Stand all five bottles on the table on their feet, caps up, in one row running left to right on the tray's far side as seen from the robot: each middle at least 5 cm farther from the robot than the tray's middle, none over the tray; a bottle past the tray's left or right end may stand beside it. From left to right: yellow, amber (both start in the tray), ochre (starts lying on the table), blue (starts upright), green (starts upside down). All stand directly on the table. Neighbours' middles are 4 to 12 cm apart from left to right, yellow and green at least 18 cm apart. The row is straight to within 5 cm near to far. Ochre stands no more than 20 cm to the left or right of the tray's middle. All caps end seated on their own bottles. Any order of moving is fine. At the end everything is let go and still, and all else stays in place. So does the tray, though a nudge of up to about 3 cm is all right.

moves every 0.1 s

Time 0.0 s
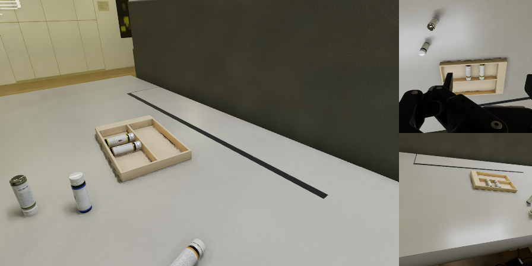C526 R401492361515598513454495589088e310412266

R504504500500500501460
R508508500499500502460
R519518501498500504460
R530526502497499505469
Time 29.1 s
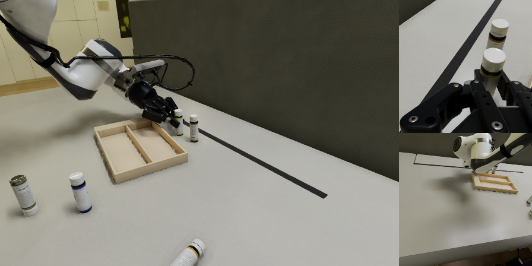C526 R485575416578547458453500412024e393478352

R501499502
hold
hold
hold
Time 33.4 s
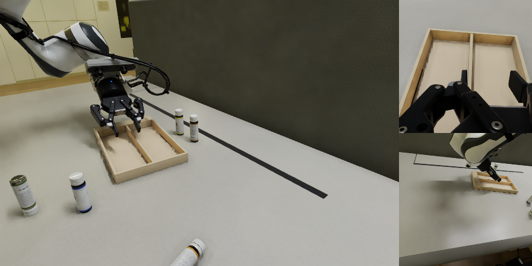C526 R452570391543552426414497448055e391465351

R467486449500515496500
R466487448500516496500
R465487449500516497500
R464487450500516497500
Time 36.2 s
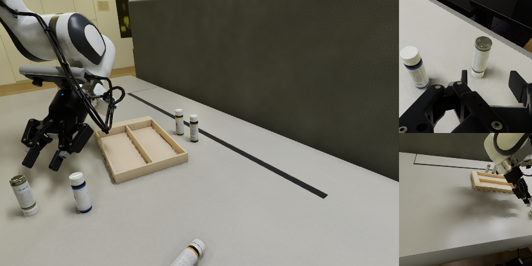C526 R421568348484554418402499518055e399443331

R500497497
R501499498
hold
R501502501
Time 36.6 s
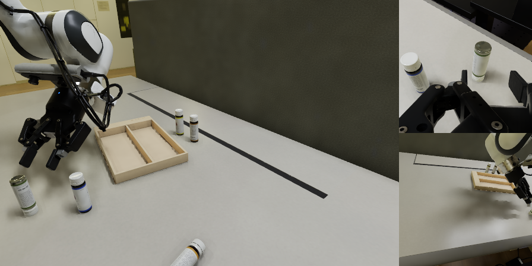C526 R420567347485554417402500518055e398441331

R501502501
R501502502
R501502502
R501502502
R501502502
R501502502
R501502502
R501506495
R500510489
R499515479
R498519471
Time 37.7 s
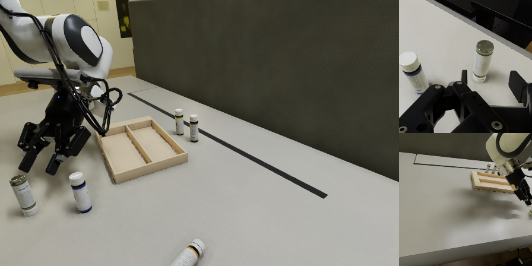C526 R420569345485554417402500518055e399442331

R497519469
R497517471
R497513477
R497509483
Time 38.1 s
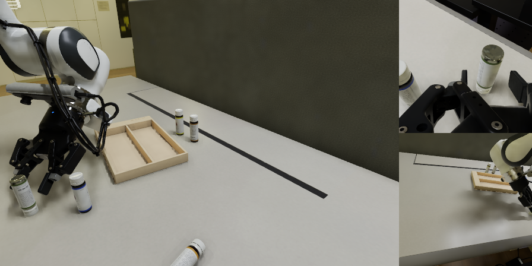C526 R420574338485554417402500518055e400442329

R498505488
R499503492
R500501494
R500501495
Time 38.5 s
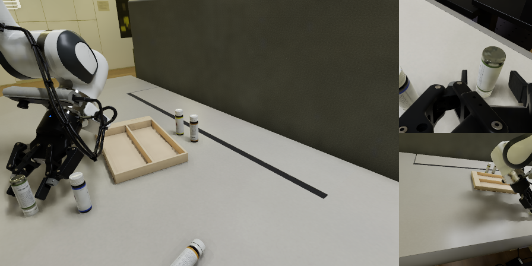C526 R419575336485554417402500518055e401442328

R500500496501500500460
R500500496501500500460
R500500495501500500460
R500499496500500500460
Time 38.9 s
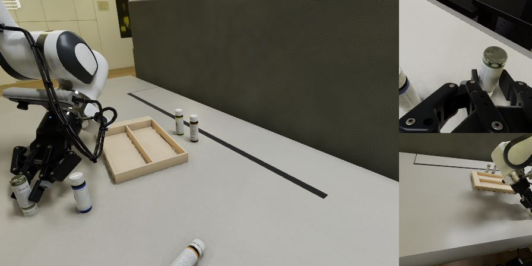C526 R419576335485554417402500518028e401442328

R500499497500500500468
R499498500500500500476
R499498501500500500476
R499498501500500500476
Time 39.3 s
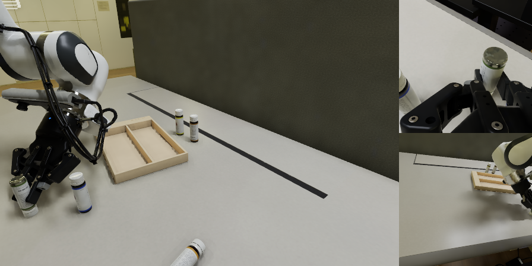C526 R419576335485554417402500518024e401442328

R499498501
R499498500
R500498500
R500498500
R501492500
R500485500
